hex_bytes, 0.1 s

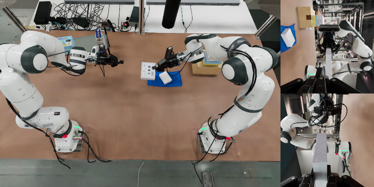R 111 882 576, -91 2 -40, 1 100 2, 25. L -112 896 639, 99 0 -13, 0 -100 0, 0. Camera 1159, 2 91 40, 100 -2 0

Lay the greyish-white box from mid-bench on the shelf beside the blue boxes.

8168058597FF7A7802FFF7DF80282E80A79D7FBFFF
